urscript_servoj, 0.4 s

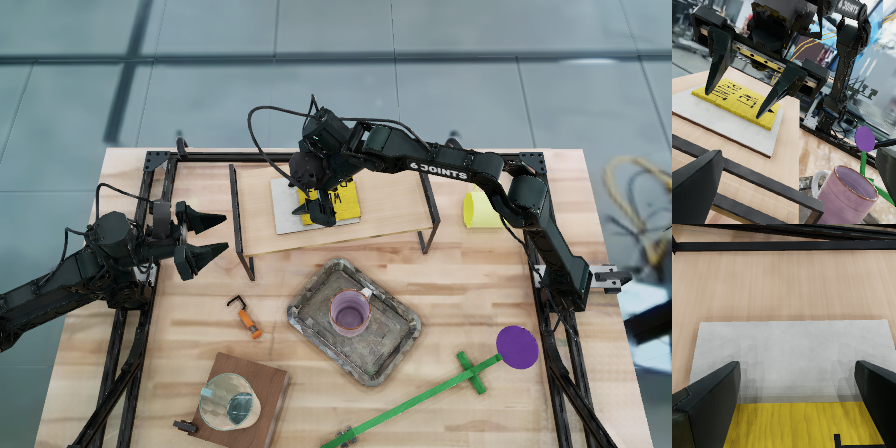R joints -22 129 114 -36 -23 -24, 168 101 177, -12 70 -70, 99 17 0, 61. L joints 26 1 2 -3 12 -26, 75 236 210, 27 -96 -1, -86 -25 45, 81. Camera -312 4 1072, 43 1 -91, 1 -100 -1
servoj([-0.3769, 2.2492, 1.9919, -0.6236, -0.3937, -0.4236]) # right
rq_move(63) # right
servoj([0.4519, 0.0177, 0.0320, -0.0492, 0.2065, -0.4554]) # left
rq_move(0) # left

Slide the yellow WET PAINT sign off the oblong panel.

servoj([-0.3762, 2.2518, 1.9736, -0.6087, -0.3909, -0.4252]) # right
rq_move(65) # right
